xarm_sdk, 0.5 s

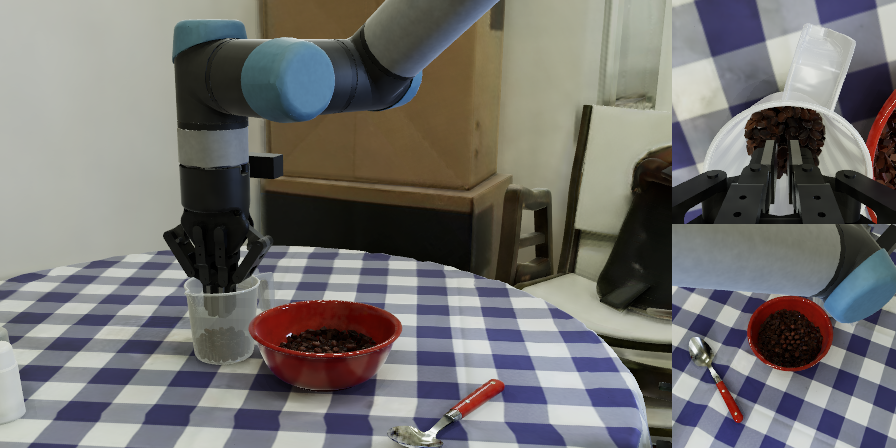R 707 -183 67, 0 -1 -100, -100 -2 0, 7. Camera 272 524 351, 37 -90 -23, -92 -38 0
arm.set_servo_cartesian([707.0, -183.2, 66.9, 180.0, -0.3, -89.0])
arm.set_gripper_position(70)

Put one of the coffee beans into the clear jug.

arm.set_servo_cartesian([706.4, -182.8, 72.6, 179.8, -0.2, -89.1])
arm.set_gripper_position(220)
